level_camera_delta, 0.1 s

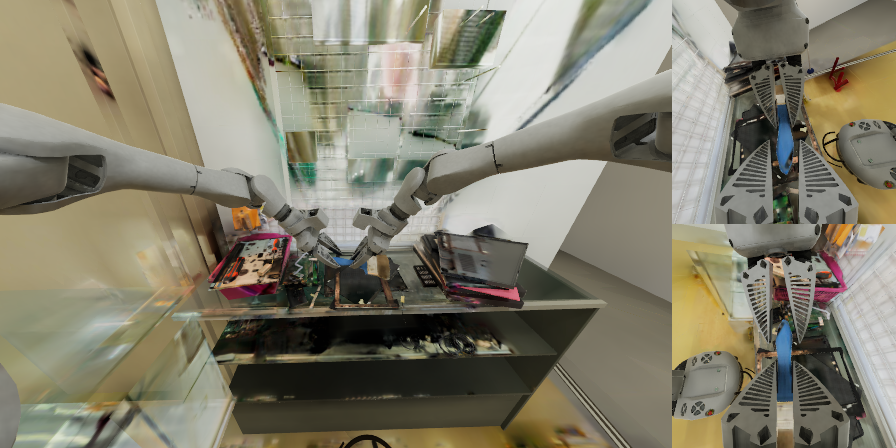R 56 396 548, -46 85 25, 13 -22 97, 26. L -5 385 552, 62 77 17, -16 33 -93, 47. Base. Camera 572, -1 41 91, 100 2 0

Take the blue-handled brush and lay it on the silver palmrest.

R500500500500500500474 L502503499500500500502 B500500500
